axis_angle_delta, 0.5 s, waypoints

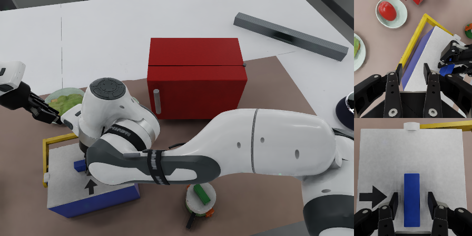R 460 207 175, 0 40 -92, 100 3 1, 50. L 582 266 274, 1 -39 -92, -86 -47 20, 43. Camera 135 9 834, 54 -13 -83, -23 -97 0

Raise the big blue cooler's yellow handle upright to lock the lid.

right position: -0.1 0.2 1.6; rotation: 0.68 0.61 0.42 0.8; gripper: 5.0
left position: 0.0 0.0 0.0; rotation: -0.15 -0.36 -0.92 0.1; gripper: 4.2
